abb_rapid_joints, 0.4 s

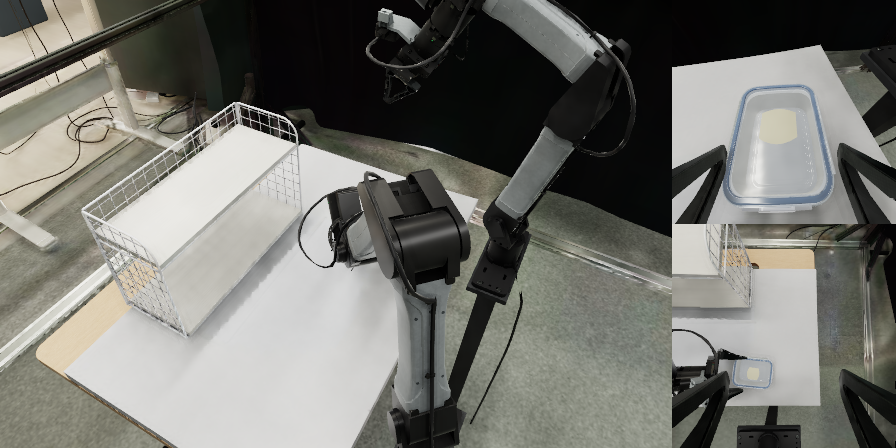R joints -13 78 99 -83 -6 -12, 282 -278 323, 48 -1 -88, 1 -100 2, 98. L joints -44 109 49 17 42 35, 224 -148 60, -8 -85 -52, -99 12 -5, 98. Camera -19 528 774, 34 -63 -70, -88 -48 0
T_ROB_R: MoveAbsJ [-12.9,77.5,99.0,-82.9,-5.9,-12.3], vmax, fine, tool0;
T_ROB_R: g_MoveTo 98.2;
T_ROB_L: MoveAbsJ [-44.3,109.4,48.7,17.2,41.5,35.4], vmax, fine, tool0;
T_ROB_L: g_MoveTo 98.2;

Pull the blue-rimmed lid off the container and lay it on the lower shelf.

T_ROB_L: MoveAbsJ [-43.8,110.4,49.9,14.4,40.5,34.9], vmax, fine, tool0;
